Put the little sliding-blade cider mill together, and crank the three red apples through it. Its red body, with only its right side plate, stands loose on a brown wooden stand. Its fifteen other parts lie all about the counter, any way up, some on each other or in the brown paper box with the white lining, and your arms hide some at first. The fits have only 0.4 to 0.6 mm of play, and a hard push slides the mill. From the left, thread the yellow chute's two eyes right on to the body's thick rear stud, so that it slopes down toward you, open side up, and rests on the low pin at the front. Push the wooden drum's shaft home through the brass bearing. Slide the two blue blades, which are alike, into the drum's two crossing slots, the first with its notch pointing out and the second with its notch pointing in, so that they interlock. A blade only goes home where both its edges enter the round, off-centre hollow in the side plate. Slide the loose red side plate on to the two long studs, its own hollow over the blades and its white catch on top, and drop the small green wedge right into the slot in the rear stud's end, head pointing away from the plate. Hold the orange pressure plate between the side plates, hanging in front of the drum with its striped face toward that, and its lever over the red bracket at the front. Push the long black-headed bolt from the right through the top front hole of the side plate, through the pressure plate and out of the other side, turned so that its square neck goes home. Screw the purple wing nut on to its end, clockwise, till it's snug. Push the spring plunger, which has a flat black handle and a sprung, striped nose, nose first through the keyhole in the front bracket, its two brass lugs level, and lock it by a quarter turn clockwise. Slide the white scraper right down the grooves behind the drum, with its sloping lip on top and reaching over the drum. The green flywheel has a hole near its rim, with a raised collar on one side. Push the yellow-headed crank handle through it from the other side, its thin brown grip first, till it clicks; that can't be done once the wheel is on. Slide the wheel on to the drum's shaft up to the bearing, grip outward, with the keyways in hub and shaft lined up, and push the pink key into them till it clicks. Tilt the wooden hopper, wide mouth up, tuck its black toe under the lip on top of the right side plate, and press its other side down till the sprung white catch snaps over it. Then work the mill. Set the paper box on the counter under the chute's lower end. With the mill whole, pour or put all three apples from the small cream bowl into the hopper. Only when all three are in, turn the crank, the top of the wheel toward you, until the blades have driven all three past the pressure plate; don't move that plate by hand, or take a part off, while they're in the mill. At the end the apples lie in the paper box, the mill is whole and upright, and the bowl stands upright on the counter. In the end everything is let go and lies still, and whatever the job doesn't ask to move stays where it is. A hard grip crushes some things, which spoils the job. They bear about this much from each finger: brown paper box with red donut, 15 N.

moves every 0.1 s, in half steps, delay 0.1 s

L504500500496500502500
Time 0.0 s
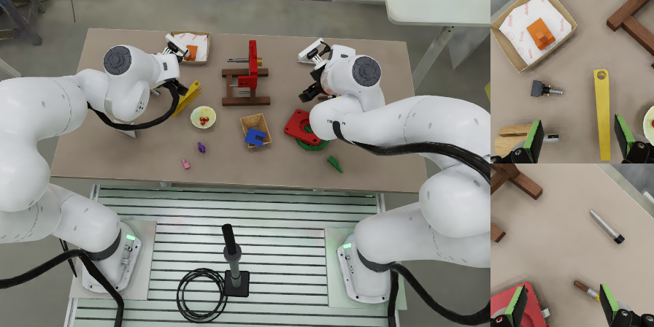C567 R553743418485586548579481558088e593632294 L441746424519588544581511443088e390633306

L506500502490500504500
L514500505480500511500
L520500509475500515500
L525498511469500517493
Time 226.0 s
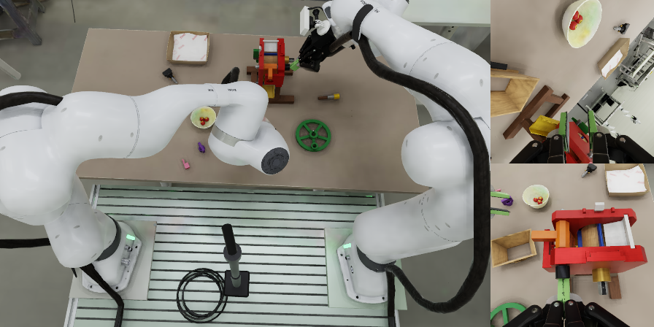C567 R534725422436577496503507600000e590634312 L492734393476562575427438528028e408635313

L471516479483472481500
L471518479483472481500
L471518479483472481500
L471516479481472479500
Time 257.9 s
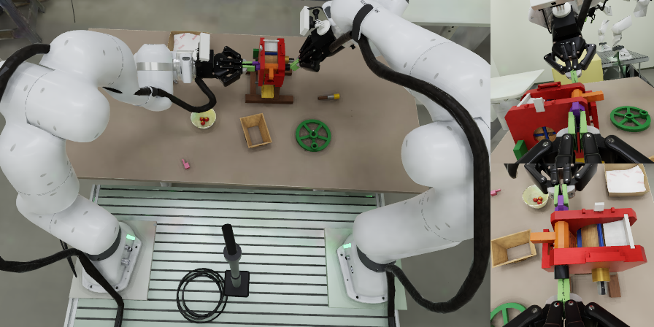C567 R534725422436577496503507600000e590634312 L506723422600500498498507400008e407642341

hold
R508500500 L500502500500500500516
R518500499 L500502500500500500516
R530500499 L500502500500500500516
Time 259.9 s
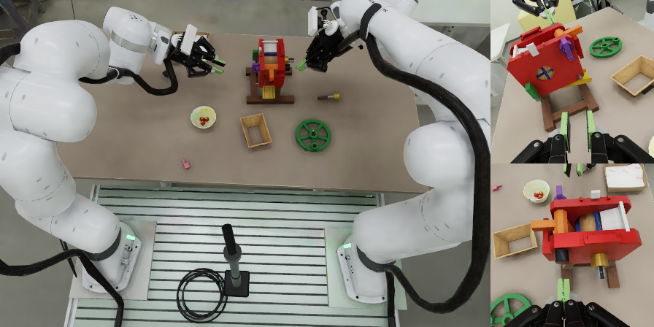C567 R539725421436577496503507600000e591634311 L479734427586549484471521407024e401640337

L447526515514514535500
L449526514514512535500
L449526512514512535500
L449526512514512535500
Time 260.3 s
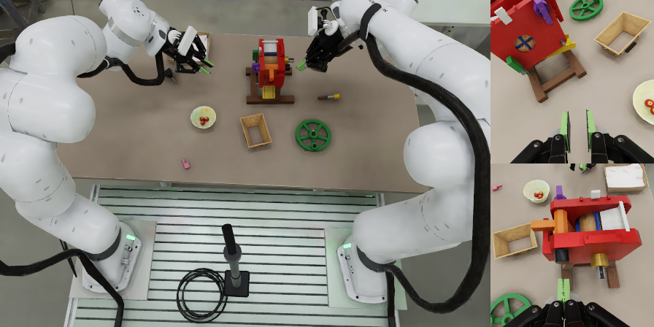C567 R539725421436577496503507600000e591634311 L468740431568571483456521413024e401639336

L449526514514512533500
L447528517514512533500
L447526515514512535500
L449524514514512535500
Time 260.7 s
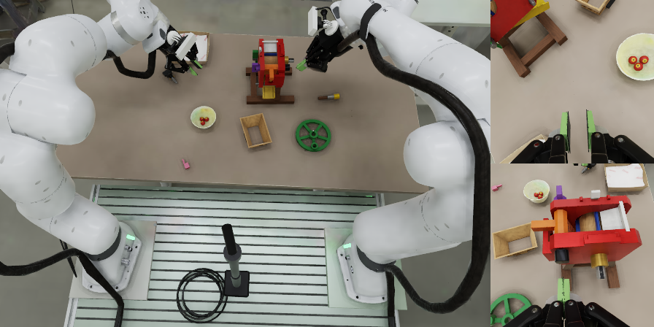C567 R539725421436577496503507600000e591634311 L457745434547587486443518420024e401639336

L447524515514512535500
L445524515514512535500
L451524512513512531500
L470516507509506520500
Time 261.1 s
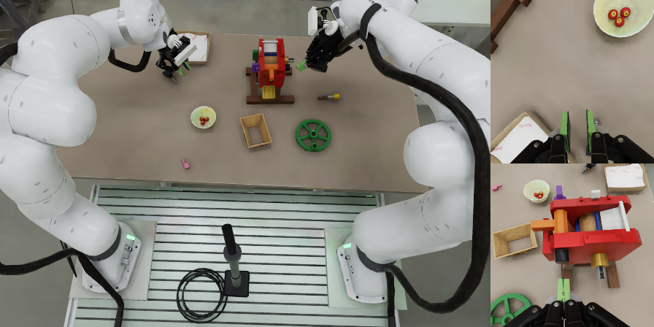C567 R539725421436577496503507600000e591634311 L447750437523597492432510427024e402639335

L474514507507504516500
L470512507507506518500
L472512507507506518500
L480510505507504514500
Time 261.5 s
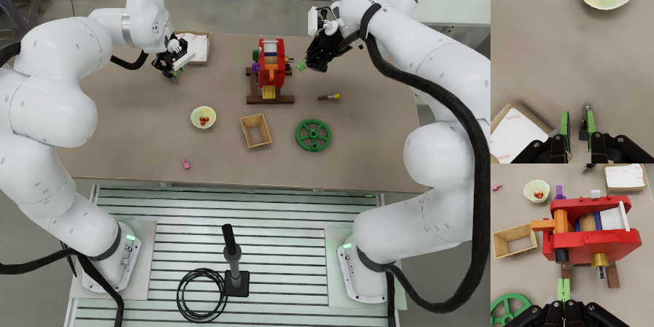C567 R539725421436577496503507600000e591634311 L442752438513599495429506430024e402639335

L484508505504502510500
L486508503504502508500
L486506505504502508500
L484508505504502510500
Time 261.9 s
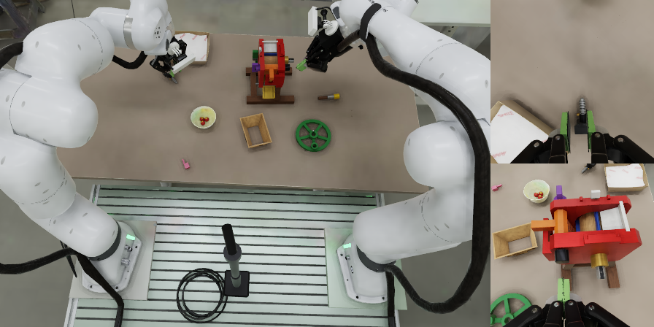C567 R539725421436577496503507600000e591634311 L439753439507600498426503432024e403639335

L484508503504504510500
L488506503504502508500
L494504502
hold
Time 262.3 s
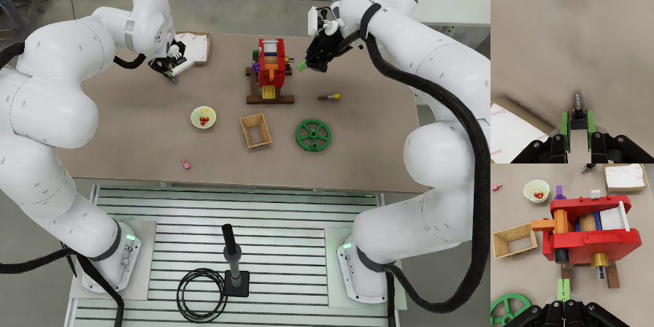C567 R539725421436577496503507600000e591634311 L437754439501600501425501434024e403639335

hold
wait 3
L498510500
L498520500
L500534502498500500500
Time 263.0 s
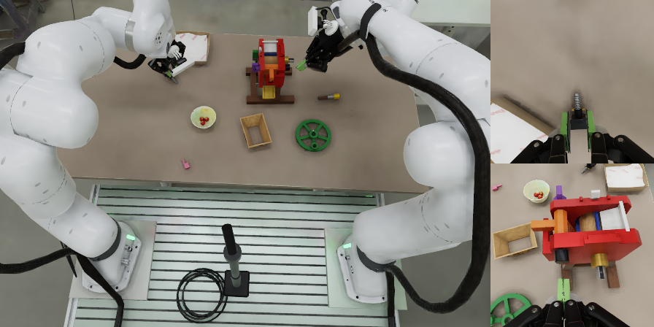C567 R539725421436577496503507600000e591634311 L436756439500600501425501434024e403640336

L502536502
L502532504
L502520502
L500516500
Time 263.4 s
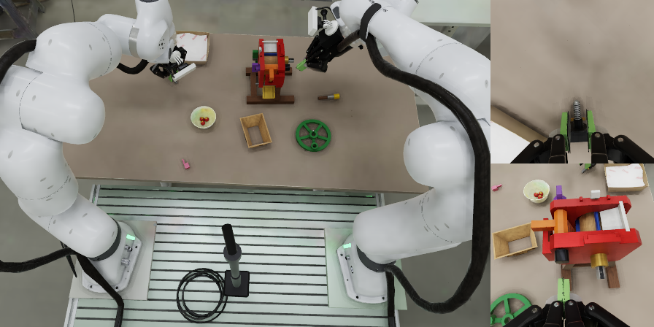C567 R539725421436577496503507600000e591634311 L437762440500600500425500433024e405641338

L502514500
L502516502
L502518502
L502514500
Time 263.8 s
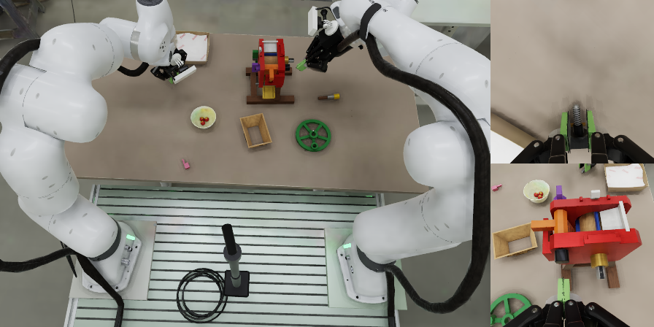C567 R539725421436577496503507600000e591634311 L436764440500600500425500433024e406641339

L502512500
L502510500
L502508502
L502504502
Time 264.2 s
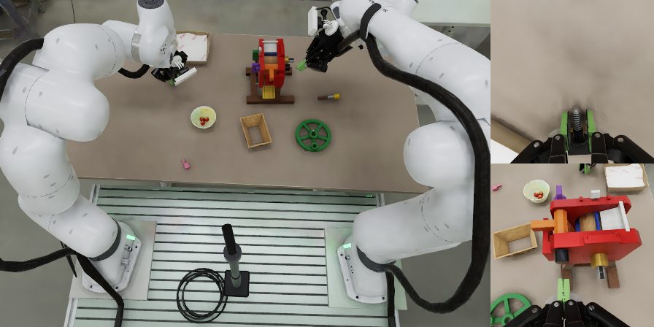C567 R539725421436577496503507600000e591634311 L436767440500600500425500433024e406642340

hold
hold
hold
hold
hold
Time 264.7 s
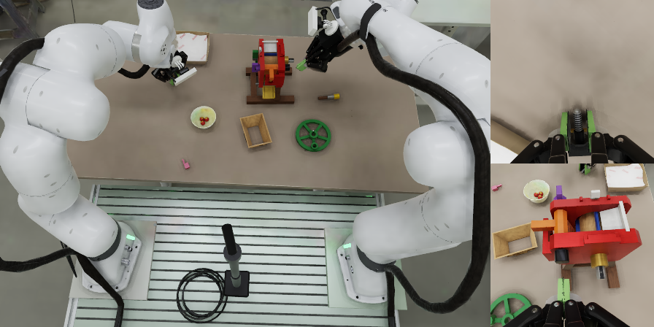C567 R539725421436577496503507600000e591634311 L437767440500600500425500434024e406642340

hold
L500494500
L500486500
L498462500
L496442498
L478440511498494502500
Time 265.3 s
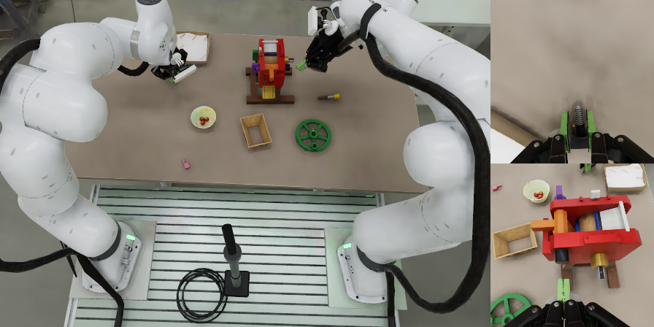C567 R539725421436577496503507600000e591634311 L437760440501600500425501434024e405641339

L463450524498490502500
L463478526500492502500
L479494515
L490504506500498500500
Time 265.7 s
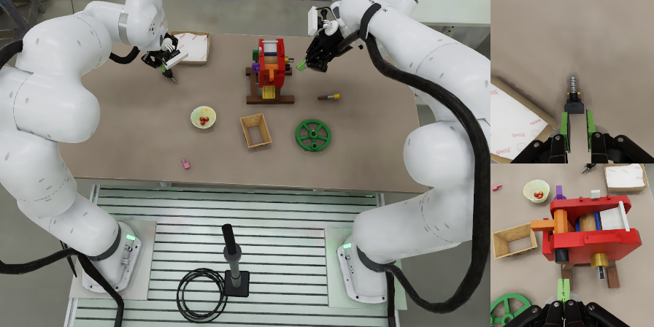C567 R539725421436577496503507600000e591634311 L431753444501600499429500430024e403640338

L488500511
L484498511500496500500
L486498509
L488498509500496500500
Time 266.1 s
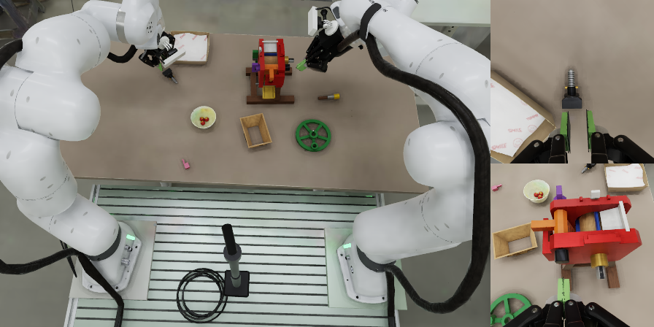C567 R539725421436577496503507600000e591634311 L429753445501600499430500429024e402640338

L494500504
hold
hold
hold
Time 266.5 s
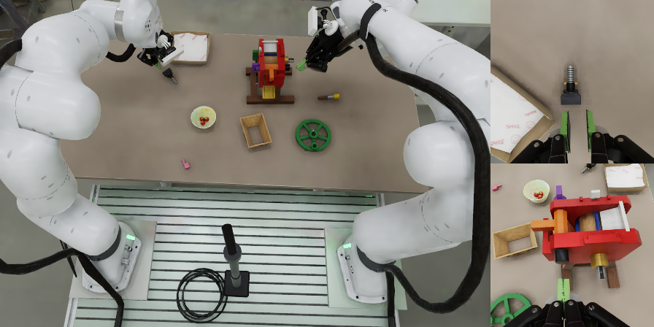C567 R539725421436577496503507600000e591634311 L428753446501600499431500428024e402640338

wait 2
L514502491502504500500
L525504483502508500500
L523502483500506500500
L513500487500504502500
L512500489
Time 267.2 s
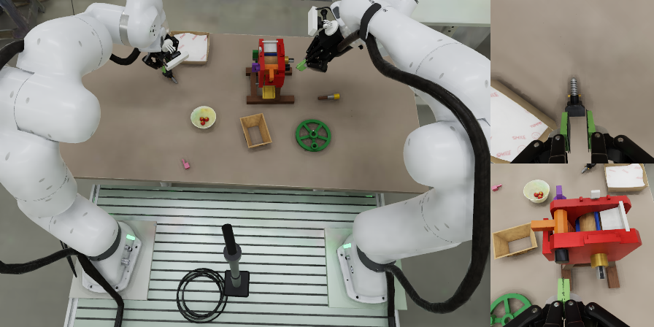C567 R539725421436577496503507600000e591634311 L432754443501600500428501430024e403640337

L517502485500504502500
L514502489502504502500
L508500494502504502500
L510500492
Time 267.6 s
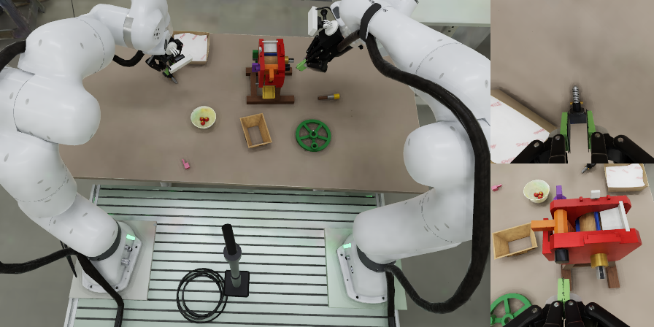C567 R539725421436577496503507600000e591634311 L435755441500600500426500433024e403640336

L512500489500504500500
L508500492
L502500496
hold
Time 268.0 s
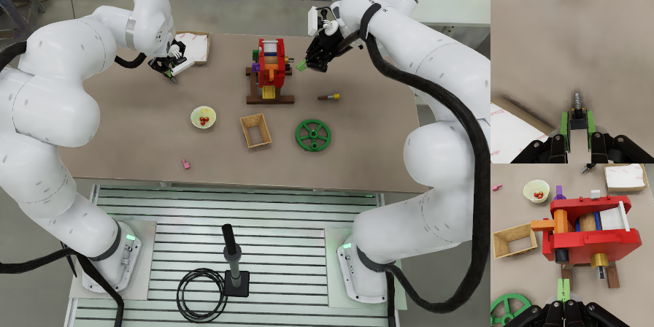C567 R539725421436577496503507600000e591634311 L437755440500600500425500434024e403640336

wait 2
L500508500
L500518500
L500532500
L502536502
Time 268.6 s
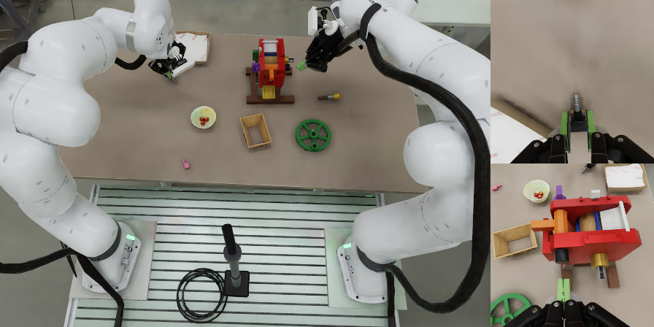C567 R539725421436577496503507600000e591634311 L436757439500600500425500434024e404640336

L502532502500500502500
L502520502
L500516502
L500514502
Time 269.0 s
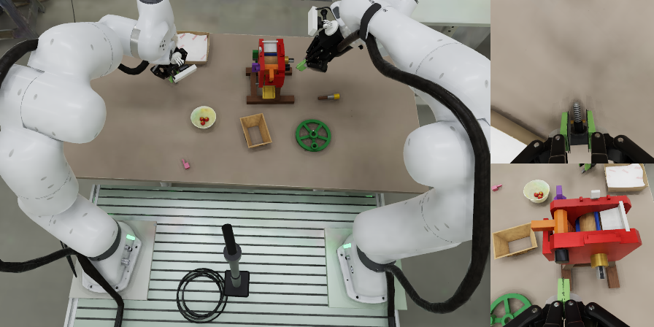C567 R539725421436577496503507600000e591634311 L437763440499600500425499434024e405641339

L500518500
L502516502
L502510502
L502510502
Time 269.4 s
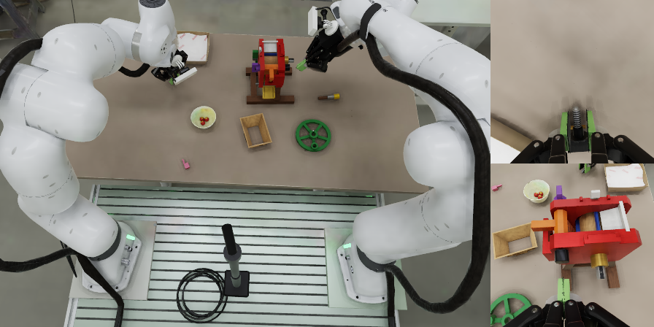C567 R539725421436577496503507600000e591634311 L436766440499600500425499434024e406642340

L500510500
L502508500
L502504502
hold
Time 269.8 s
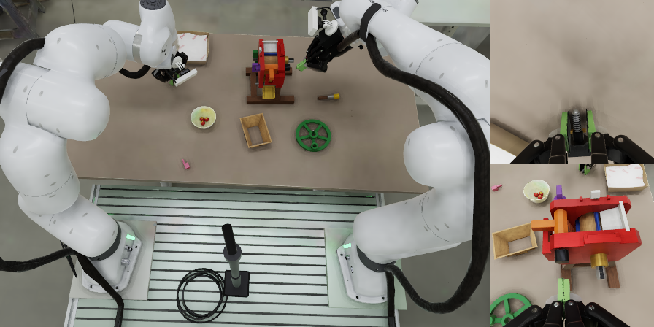C567 R539725421436577496503507600000e591634311 L436767439498600500425499434024e406642340

hold
hold
hold
hold
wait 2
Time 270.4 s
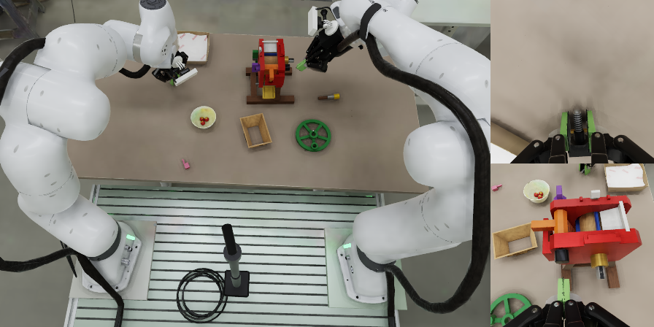C567 R539725421436577496503507600000e591634311 L437767440499600500425499434024e406642340

hold
L500494500
L500486500
L500464498
L500444498
L484442507500494500500
L471452515500490500500
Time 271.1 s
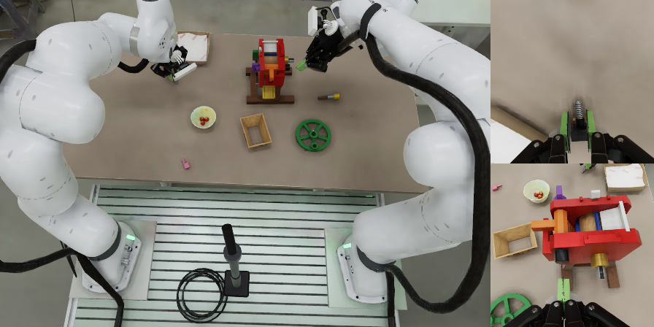C567 R539725421436577496503507600000e591634311 L437759440500600500425500433024e405641338

L467480518500492500500
L480492511500494500500
L490500506
L488500509500496500500
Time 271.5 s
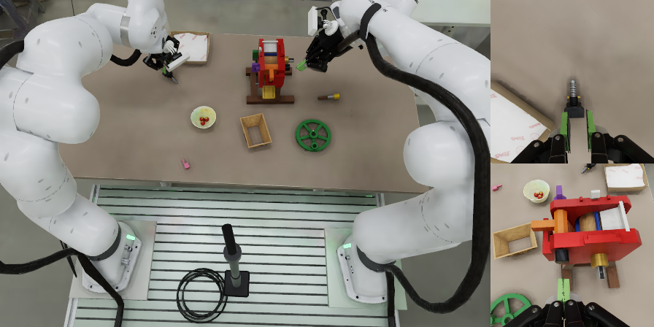C567 R539725421436577496503507600000e591634311 L432754443500600500429500430024e403640337

L486500509500494498500
L488500509
L490500506
L496500504
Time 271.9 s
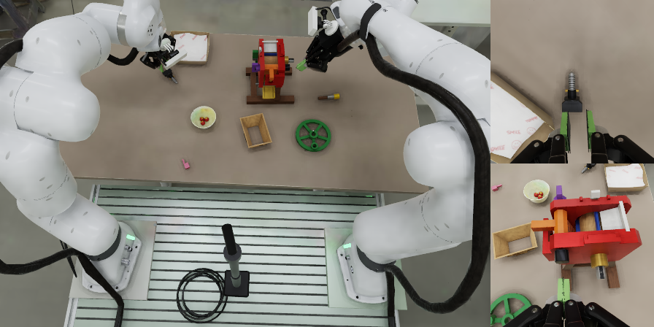C567 R539725421436577496503507600000e591634311 L429754445501600500431501427024e402640338

hold
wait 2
L512498491500502500500
L521498483500506500500
L519500483
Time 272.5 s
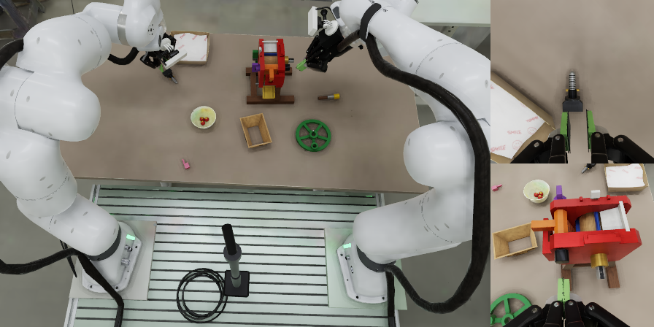C567 R539725421436577496503507600000e591634311 L432754444501600500430501429024e403640338

L511500487502504502500
L508500492502506502500
L514500489502506502500
L512500489
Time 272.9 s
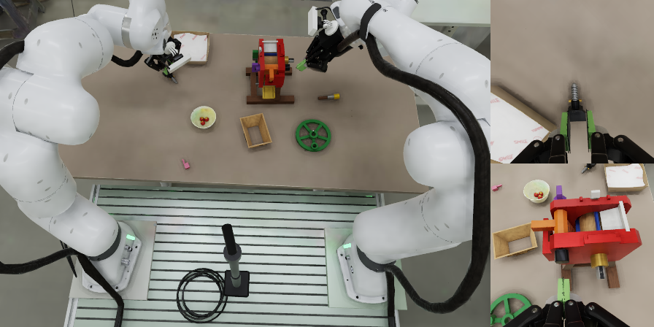C567 R539725421436577496503507600000e591634311 L434754441501600500427501432024e403640336

L510500492500504500500
L512498491
L510498492500504500500
L504498494
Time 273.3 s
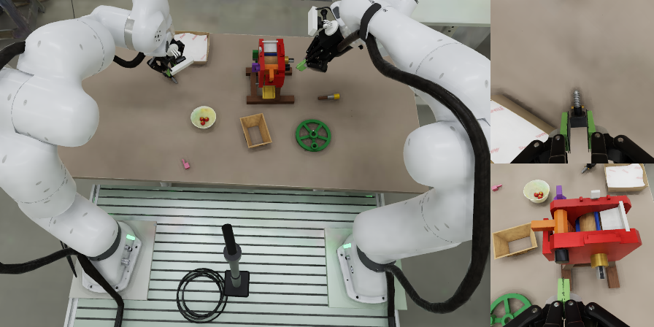C567 R539725421436577496503507600000e591634311 L436754440501600500425501433024e403639336

hold
hold
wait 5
L502510500
L502520500
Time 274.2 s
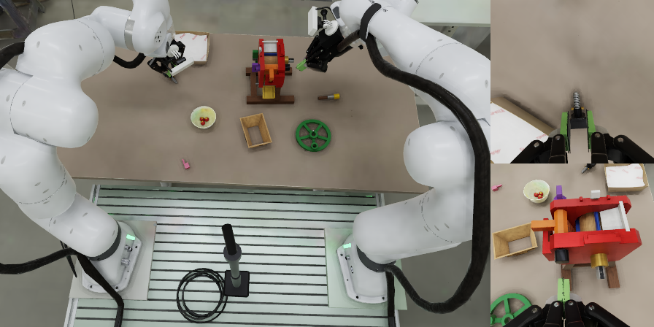C567 R539725421436577496503507600000e591634311 L436754439501600500425501434024e403639336

L500534502
L500536504502500502500
L502530502
L502520500
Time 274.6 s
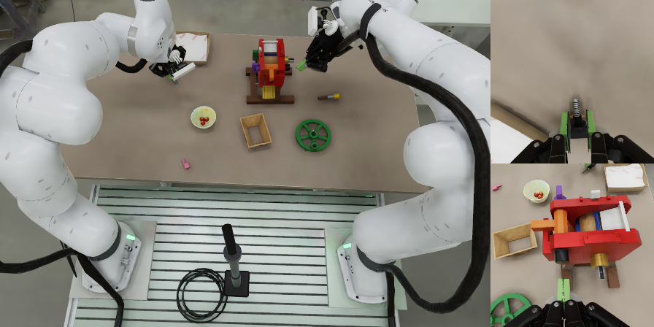C567 R539725421436577496503507600000e591634311 L436760440500600501425500434024e404640337

L500516502
L500516504
L502518502
L502516502
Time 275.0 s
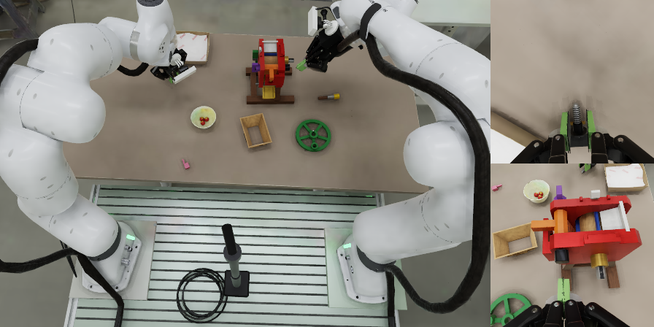C567 R539725421436577496503507600000e591634311 L436764440499600501425500434024e405641339

L502512500
L502510502
L502510502
L502508502
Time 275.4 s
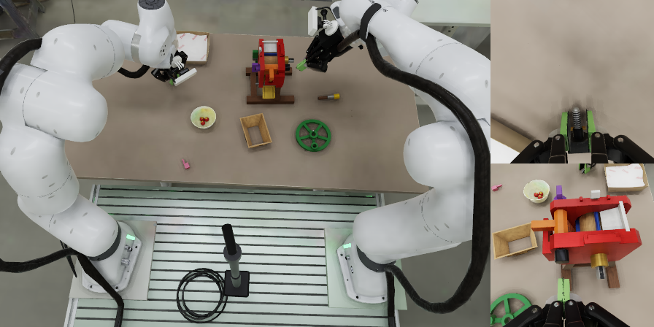C567 R539725421436577496503507600000e591634311 L436766440499600501425500434024e406642340

L502504500
hold
hold
L500500500500500498476
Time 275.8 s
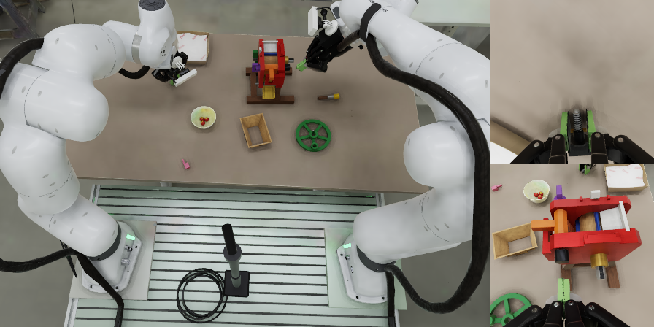C567 R539725421436577496503507600000e591634311 L437767440499600501425500434024e406642340

L500500500500500498476
L500500500500500500479
L502500500500500500489
L500500500500500500492
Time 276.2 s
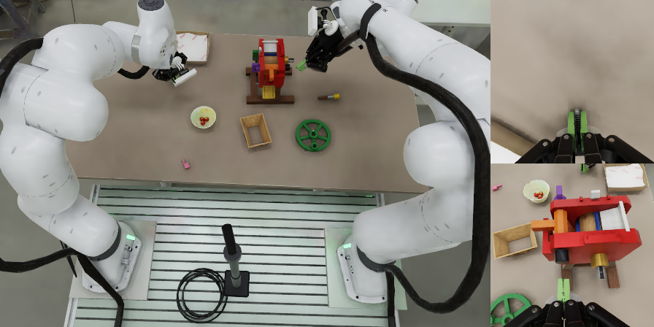C567 R539725421436577496503507600000e591634311 L437767439500600501425501434009e406642340

L498500502500500500492
L500500502500500500492
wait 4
L500496500
L500490500
L498468498
L498450498
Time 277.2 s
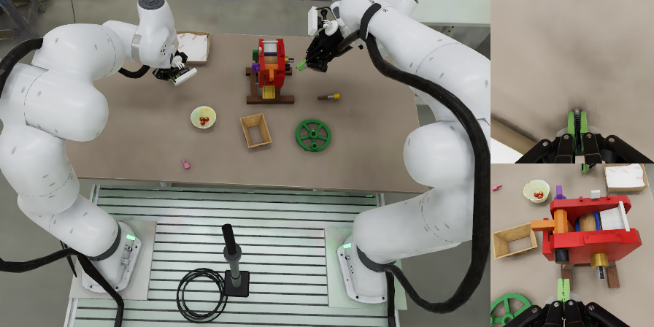C567 R539725421436577496503507600000e591634311 L437765440500600501425501434009e405642340

L498444498
L498454498
L498480498
L498496498
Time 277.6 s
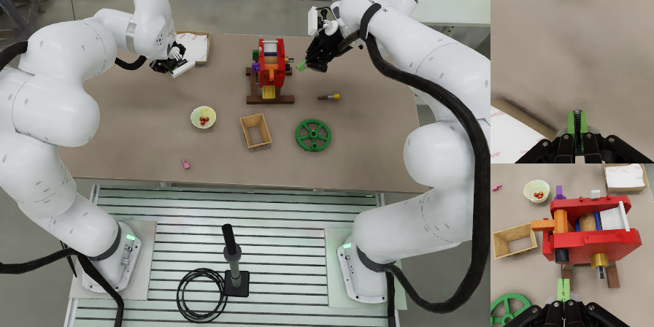C567 R539725421436577496503507600000e591634311 L437756440500600501425501434009e403640336

hold
hold
hold
hold
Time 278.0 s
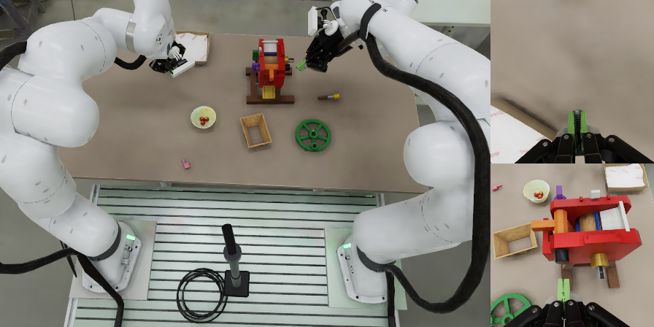C567 R539725421436577496503507600000e591634312 L437756440500600501425501434009e403639335

R500488510 L502494500502504504491
R503476518498500498500 L506488500506508506492
R499458532496502494500 L514478499512512507492
R496448538494502492500 L514474499514516509492
R492450536494502494500 L512478497514516509492
